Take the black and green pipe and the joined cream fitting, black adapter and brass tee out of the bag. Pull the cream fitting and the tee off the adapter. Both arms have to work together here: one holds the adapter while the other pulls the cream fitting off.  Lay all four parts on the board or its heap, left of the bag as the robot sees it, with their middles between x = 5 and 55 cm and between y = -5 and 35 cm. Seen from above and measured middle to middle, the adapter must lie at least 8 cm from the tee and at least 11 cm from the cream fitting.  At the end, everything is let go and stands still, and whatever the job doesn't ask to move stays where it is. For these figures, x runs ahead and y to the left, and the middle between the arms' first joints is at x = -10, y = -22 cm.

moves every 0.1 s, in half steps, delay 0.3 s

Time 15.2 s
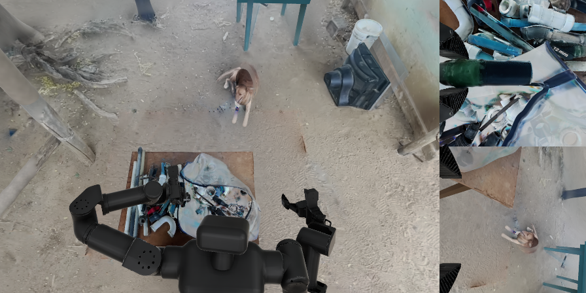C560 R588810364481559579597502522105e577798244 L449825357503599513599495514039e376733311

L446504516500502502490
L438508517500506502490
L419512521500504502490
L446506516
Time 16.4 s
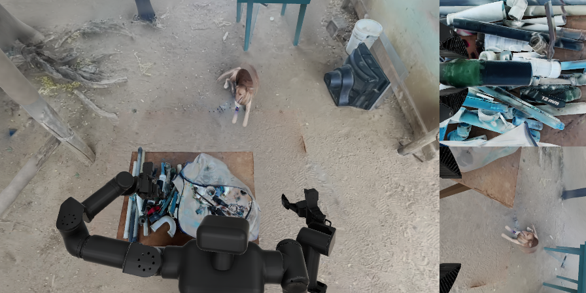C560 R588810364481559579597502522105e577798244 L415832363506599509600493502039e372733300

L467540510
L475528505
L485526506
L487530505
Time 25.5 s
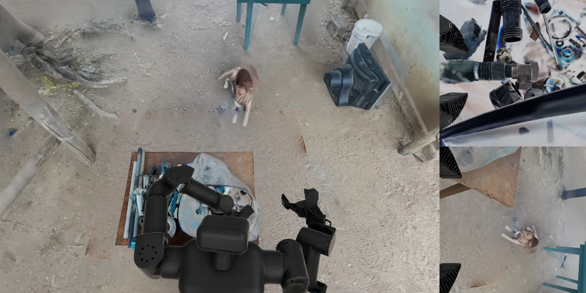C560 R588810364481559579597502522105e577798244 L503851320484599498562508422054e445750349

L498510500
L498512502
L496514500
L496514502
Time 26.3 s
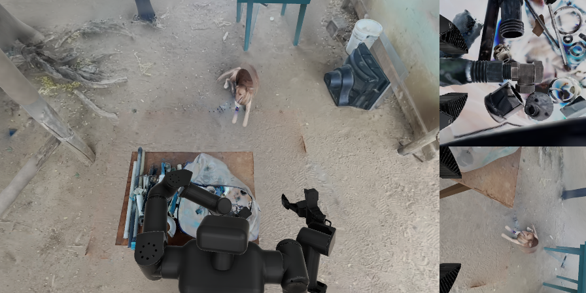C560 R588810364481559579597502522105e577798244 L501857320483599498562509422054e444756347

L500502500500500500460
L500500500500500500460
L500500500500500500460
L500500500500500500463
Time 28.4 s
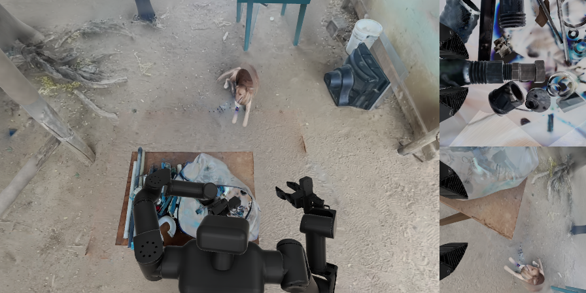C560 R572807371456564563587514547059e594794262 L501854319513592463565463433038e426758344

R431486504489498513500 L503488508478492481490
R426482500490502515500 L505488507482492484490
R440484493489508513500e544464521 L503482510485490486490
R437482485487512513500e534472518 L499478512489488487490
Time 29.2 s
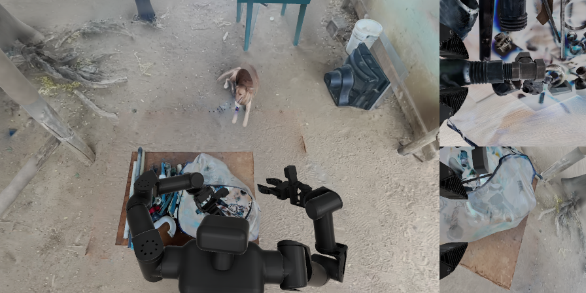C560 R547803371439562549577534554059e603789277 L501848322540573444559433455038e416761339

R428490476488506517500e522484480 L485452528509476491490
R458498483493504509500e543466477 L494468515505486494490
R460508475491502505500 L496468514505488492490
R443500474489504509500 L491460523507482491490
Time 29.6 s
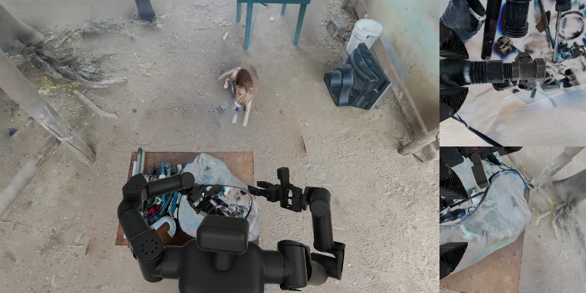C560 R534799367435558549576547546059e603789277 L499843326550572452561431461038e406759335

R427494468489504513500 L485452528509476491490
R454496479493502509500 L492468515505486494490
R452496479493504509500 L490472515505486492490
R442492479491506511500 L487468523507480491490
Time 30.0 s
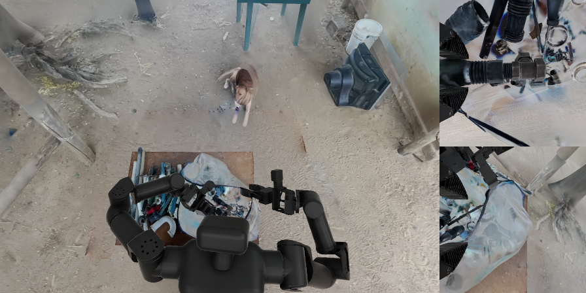C560 R524799363433558547575553540059e605787274 L496836330559571462562430465038e396756329

R423490467490504515500 L478462532509476491490
R454496481493502509500 L490474517505486494490
R450498480493502511500 L488476519505486494490e472494465
R441498483491508513500 L481474524507480491490
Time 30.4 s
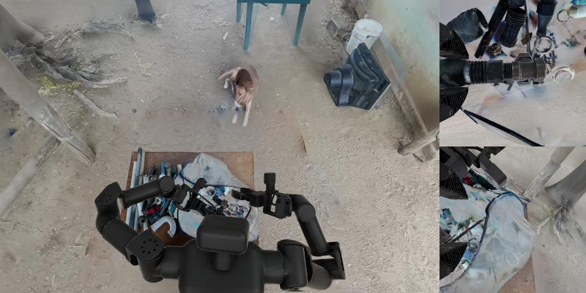C560 R514797359431556546572561534059e601790273 L493831334566570473563429470038e387753321

R422496475488506517500e455528487 L472472535509476491490
R452496483493502511500e477514493 L486480519507486495490
R452506495495502506500 L486484521507486493490
R441516506495504506500 L477482528507482491490
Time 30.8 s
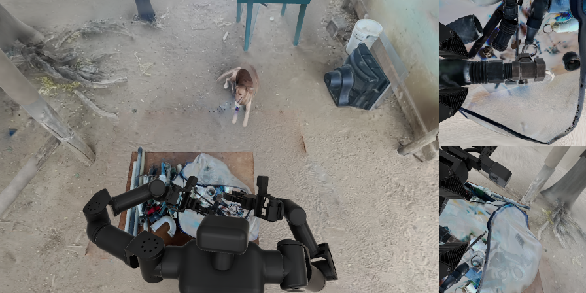C560 R502797356428552546568569527059e594795271 L488827339572568485564427475038e380750313

R421516501495502509500 L464482536509476493490
R430522514497500506500 L466480538509476491490
R435526521 L464484536509476489490
R447528526 L466488534509478491490
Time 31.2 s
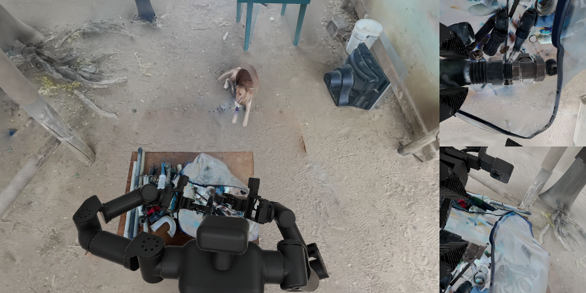C560 R490800356427551546565572524059e585799272 L482823345576564500563425480038e375746303

R464516514 L480492518505486494490
R477510510e500498518 L484492516503488494490
R481510510e506496519 L482490520505486494490
R483514508 L477492524506486497490
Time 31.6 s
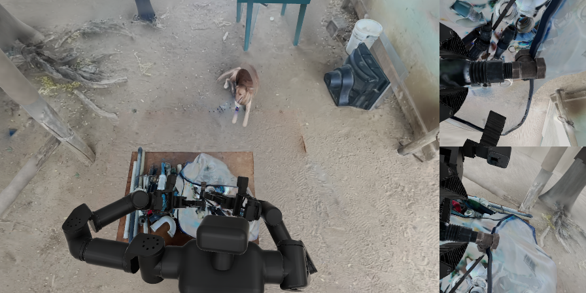C560 R482805360427551545565573524059e578802275 L476822351578561513562423484038e371742296

R487510509 L484492516505490494490
R489506509 L489494513503490494490
R491502505 L493496509502494498490
R496500502e513494511 L495496506502496498490
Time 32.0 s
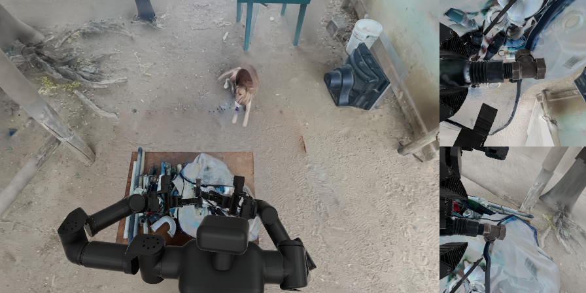C560 R478807361426551545565573524059e578802277 L473820355579557521561422487038e370740293

Re519492512 L495494508502496496490
L493494509502494496490
L493496509502494498490
L495494509502494498490
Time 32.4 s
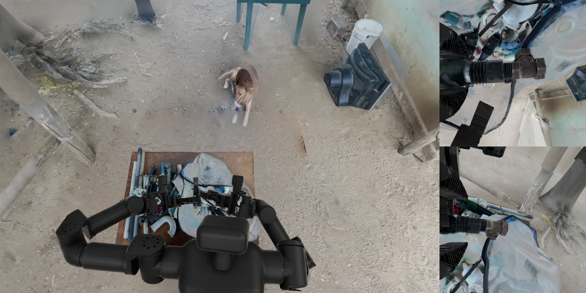C560 R478807362427550545564573524059e578801278 L471820356579556525560421488038e370739291

L497494506
L500496504
L502496502
L502496502
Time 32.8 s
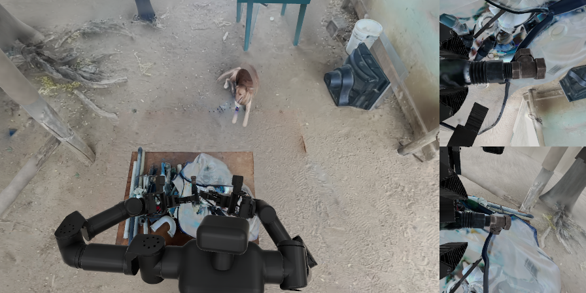C560 R478807362426550545564573524059e579801279 L469819358578555529560421490038e369738290

L502496502
L502498502
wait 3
R478512514492502499500
R457524527486502498500
R463516522490502499500
R472516519
R472520519496500500500e497494530
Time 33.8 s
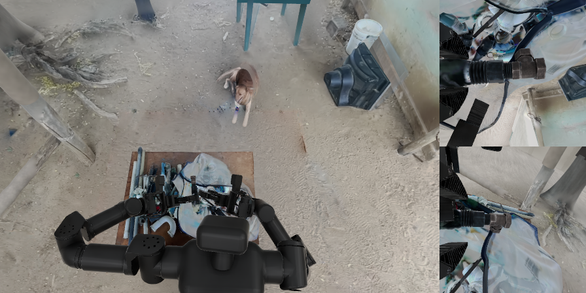C560 R474809364427553543565573520059e577801282 L469819358578555529560420490038e369738289

R468522517e500492534
R476518513
R483518510
R483512508
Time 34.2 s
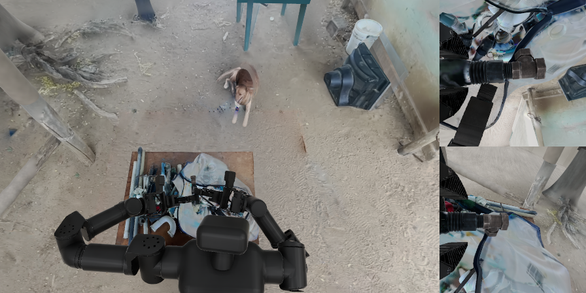C560 R468812368427554542565574517059e573801287 L469819358578555529560420490038e369738290

R487510507e506492519
R487508505e512490521
R491510505
R491510505
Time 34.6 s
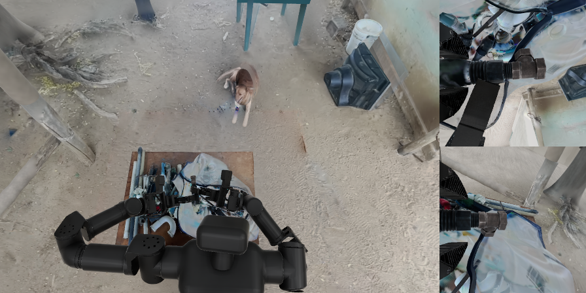C560 R465815370427554542565574517059e572801290 L469819358578555529560420490038e369738290

R491508507
R491506505
R494502503498502500460e509494513
R498502502498502500460e511494511
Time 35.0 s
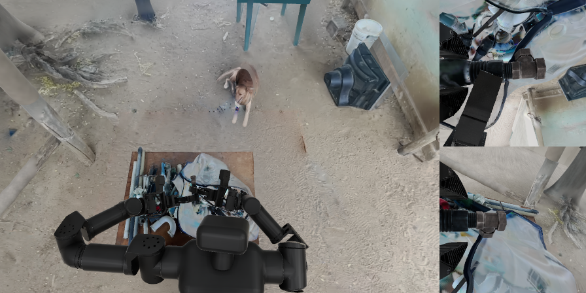C560 R463817371427555542565574518059e573800293 L469819358578555529560420490038e369738290

R502504500500500498460
R498502498500498500468
R498500498500498500470
R498500498500500500470
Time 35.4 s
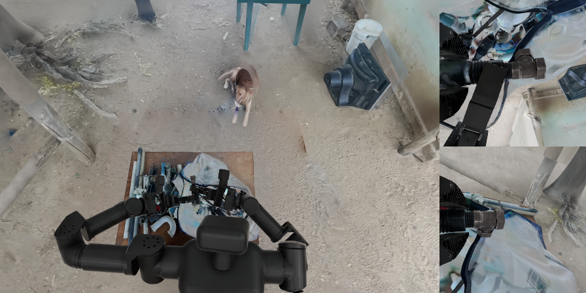C560 R463817371428555542566574516031e574799294 L469819358578555529560420490038e369738290

R500500498500500500470
R500500498
R498500500
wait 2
L501500490
L502502478
L505502470
R504500504 L508504465
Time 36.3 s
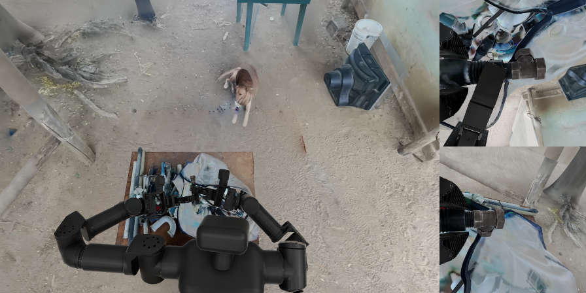C560 R463817371428555542565574517031e574799294 L469819358578555530560421489038e369738289

R505500507 L511504459
R507500509 L511504455496504498490
R507500511 L512502461494504497490
R503500506 L492494479
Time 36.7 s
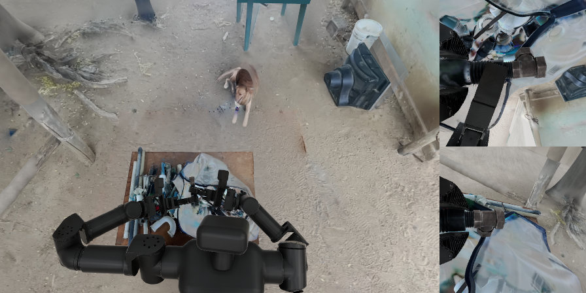C560 R462817370427555541565574517030e574799294 L469819354578555531560421489038e369736286

R504500504 L487482476
L490488481
L497496492
hold
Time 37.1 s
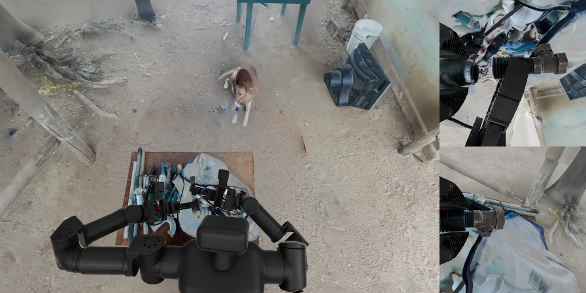C560 R463817371428555542565574517030e574799294 L469818349578555529560420490038e368735284

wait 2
L475500505499500508490
L451502511498502518490
L431500525499500524490
L426498528499500526490
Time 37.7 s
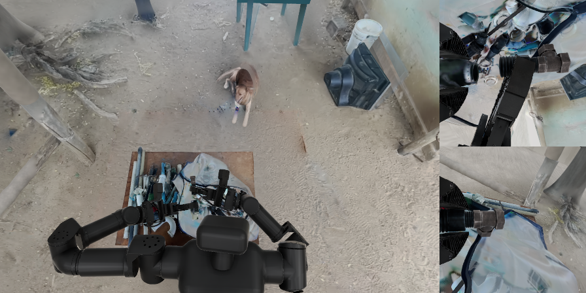C560 R463817371428555542566574517030e574799294 L466818348577558528562422490038e368732282

L429498526497500524490
L430498530497502526490
L428502534499502528490
L436500535499500524490
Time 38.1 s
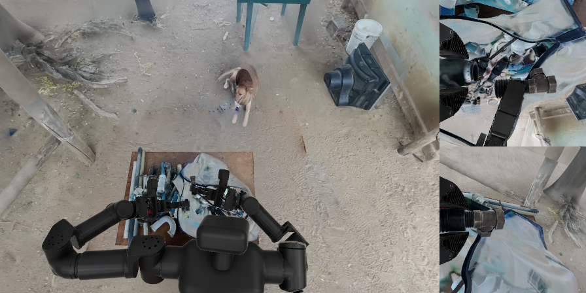C560 R463817371428555542566574517030e574799294 L454818351567569526573432491038e368729280

L445506542497500524490
L448512551497502528490
L460508548499502524490
L472512553500502522490
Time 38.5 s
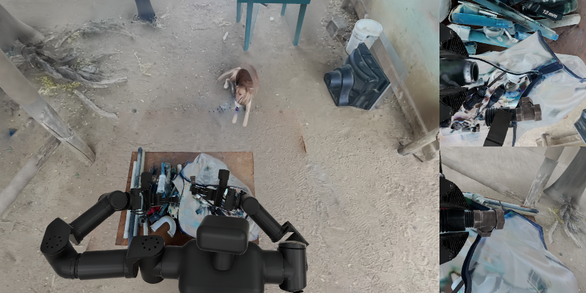C560 R463817371428555542566574517030e574799294 L440820357553582523585448492038e368730283

L475518562497502524490
L481518564498500522490
L485518567498500522490
L486524569497502524490
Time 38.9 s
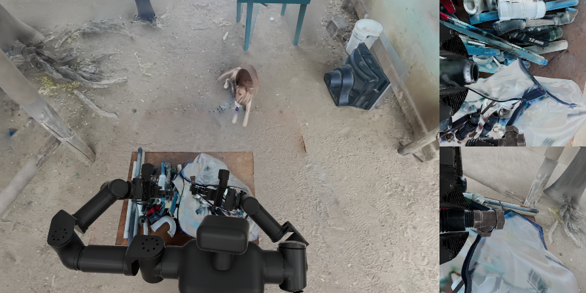C560 R463817371428555542566574517030e574799294 L433823367537591520593464491038e370735293

L488524571497502524490e540552575
L487528567497502526490e546552572
L491536563497500526490
L494532556498500522490
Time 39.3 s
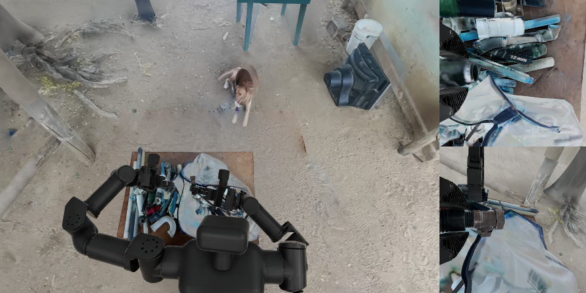C560 R463817371428555542566574517030e574799294 L429828380521596518598481490038e376743307

L495534548496500518490
L491542543496500516490
L496548536499500508490
L499548528
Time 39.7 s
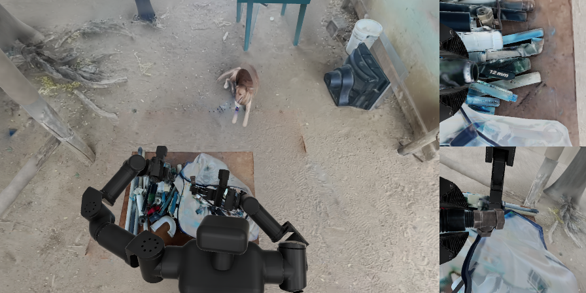C560 R463817371428555542566574517030e574799294 L428834392505599516599496490038e385750320

L496532514
L499530506
L501530508
L501532506
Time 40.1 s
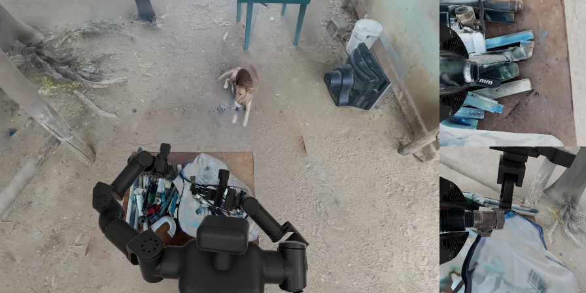C560 R463817371428555542566574517030e574799294 L427843398502599516599500490038e391754326

L502526504
L500522504
L502518502
L500516500
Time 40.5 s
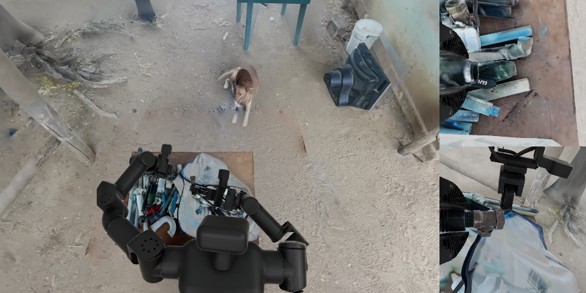C560 R463817371428555542566574517030e574799294 L427848399502599516599500490038e394755327

L500516500
L500516500
L500514500
L500512500
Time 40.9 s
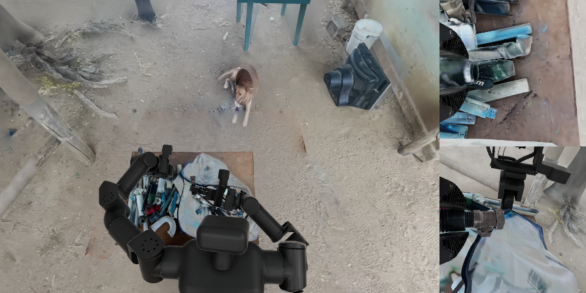C560 R463817371428555542566574517030e574799294 L428850400502599516599500490038e395756328

L500508500498500500515
L500506498498500500515
L498504498500500502513e504510498
L498502498500500502506
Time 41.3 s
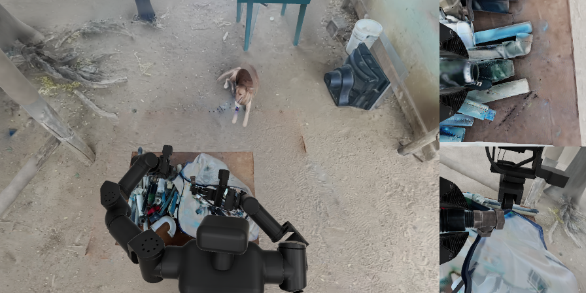C560 R463817371428555542566574517030e574799294 L428852401502599516599499490038e396757328

L502502498
L504502498
hold
hold
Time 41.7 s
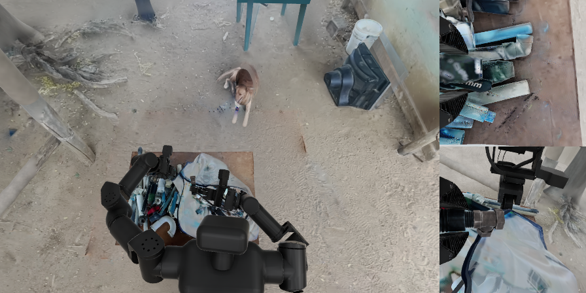C560 R463817371428555542566574517030e574799294 L428852400502599516599500490051e397758328

hold
hold
hold
hold
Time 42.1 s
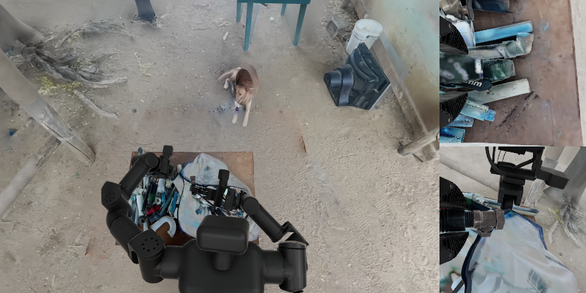C560 R463817371428555542566574517030e574799294 L428853400502599516599500490051e397758329

L501470494499498492500
L501440488500498482500
L504408484501496474507
L515392475499494470507
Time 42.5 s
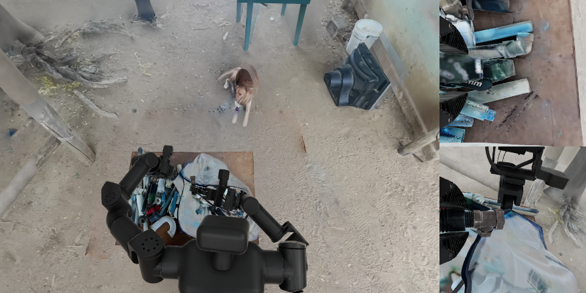C560 R463817371428555542566574517030e574799294 L429849399506599515599496490051e394756326

L526390469502494468506
L532394461502494468500
L539402454499496470500
L544404453499496470500e462482447
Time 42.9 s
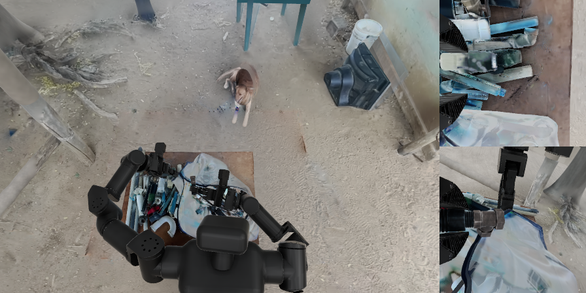C560 R463817371428555542566574517030e574799294 L433829393527595515596473495057e385751319

L544404453501494470500e464482444
L542406450499494470500
L549424455499496470500
L557440462499496470500
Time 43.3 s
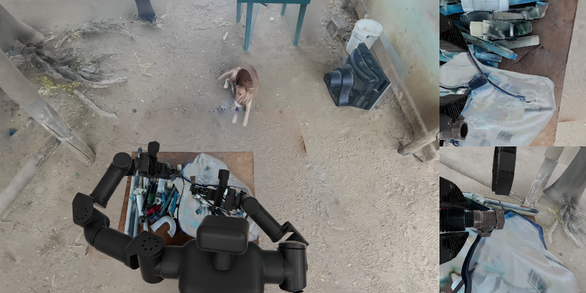C560 R463817371428555542566574517030e574799294 L442811385545588515589455498057e378746311

L541478476500498484500
L519504492
L512512499
L512510499
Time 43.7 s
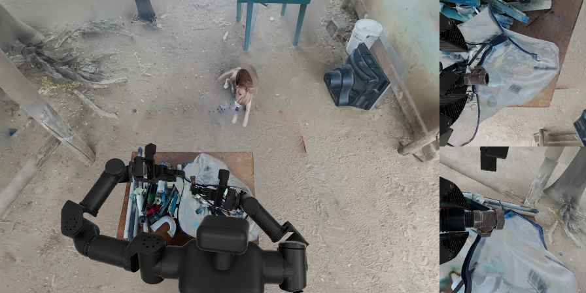C560 R463817371428555542566574517030e574799294 L451799378560578517579439501057e374743303

L512510499
L510510497
L510510497
L510510499
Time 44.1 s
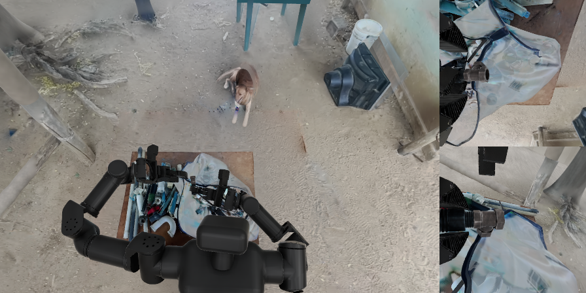C560 R463817371428555542566574517030e574799294 L453801378560578517579439500057e374743303

L508506499
L504502498
hold
hold
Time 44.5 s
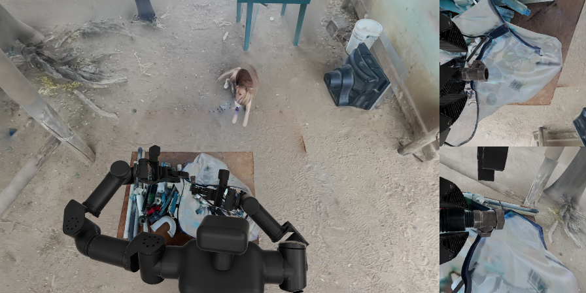C560 R463817371428555542566574517030e574799294 L455803378560578517579439500057e374744304

hold
L516520502
L530538503498498500500
L527530497
L520526498
L519526506
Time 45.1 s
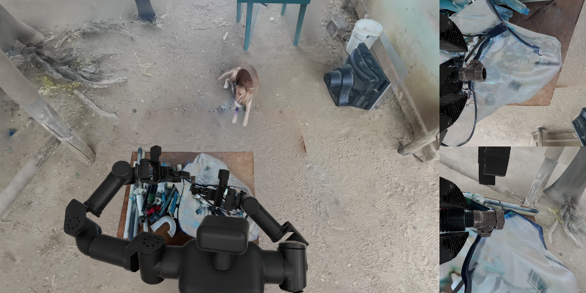C560 R463817371428555542566574517030e574799294 L458806379560578517579439501057e375746305

L524528503
L516524504
L508514503
L506512503
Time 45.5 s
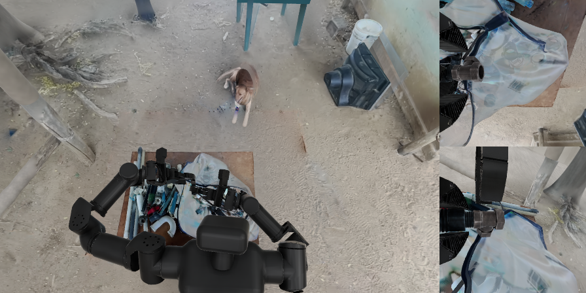C560 R463817371428555542566574517030e574799294 L463812379560578517579439501057e377749307

L506512503
L508512501
L506510503
L506510503
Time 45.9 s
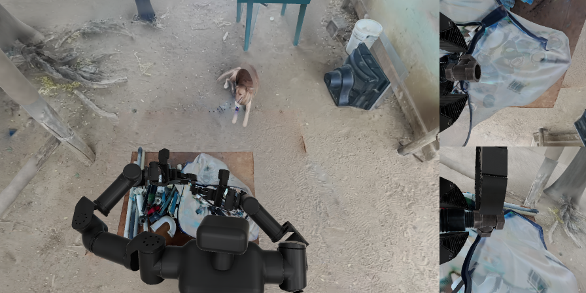C560 R463817371428555542566574517030e574799294 L464814379560578517579439501057e378751308

L506512503
L506512503
L504508502
L500504502500498500460
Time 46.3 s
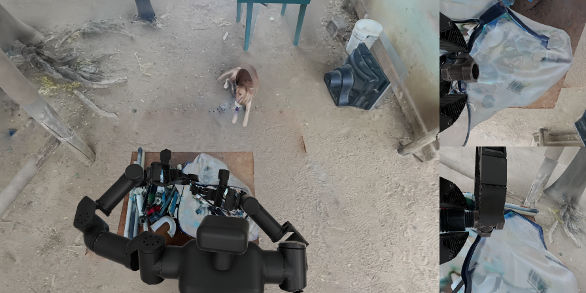C560 R463817371428555542566574517030e574799294 L466816380560578516579439501057e379752308

L498502502500498500460
L498500500500500500460
L500500500500500500468
L500500500500500500471
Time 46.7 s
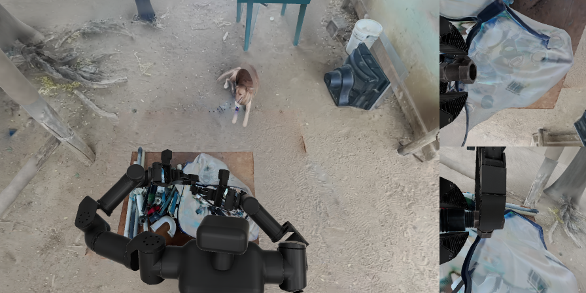C560 R463817371428555542566574517030e574799294 L466817380560578517579439502031e379753309

L498500500500500500471
L500500500500500500471
hold
hold
